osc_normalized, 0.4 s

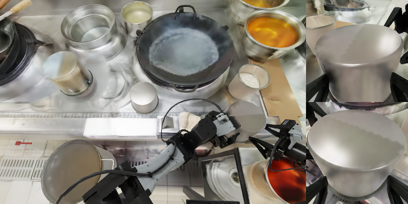R 283 -372 147, 66 58 -48, 63 -77 -7, 81. L 312 -264 152, 38 -89 -26, -91 -40 3, 81. Camera 152 -2 709, 42 5 -91, 2 -100 -5

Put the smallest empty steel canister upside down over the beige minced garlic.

[0.010, -0.022, -0.028, -0.001, 0.006, 0.000, -0.61, 0.052, 0.030, -0.035, 0.013, 0.010, 0.036, -0.61]
